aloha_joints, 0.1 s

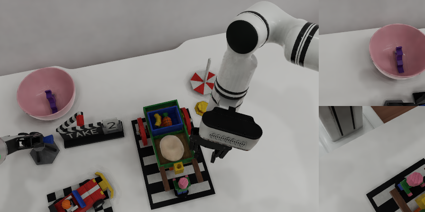R joints 69 97 -138 -46 94 79 -115, 320 -91 114, -23 17 -96, 49 87 4, 32. L joints -21 -84 108 93 -44 -63 -22, 438 290 148, 50 -9 -86, -16 -99 1, 59. Camera 111 68 804, 45 -11 -89, -25 -97 0
[-0.359, -1.467, 1.889, 1.620, -0.766, -1.094, -0.390, 0.98, 1.205, 1.697, -2.407, -0.807, 1.643, 1.387, -2.005, 0.53]

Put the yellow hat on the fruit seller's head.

[-0.359, -1.467, 1.889, 1.620, -0.766, -1.094, -0.390, 1.00, 1.220, 1.659, -2.447, -0.867, 1.572, 1.356, -2.070, 0.53]
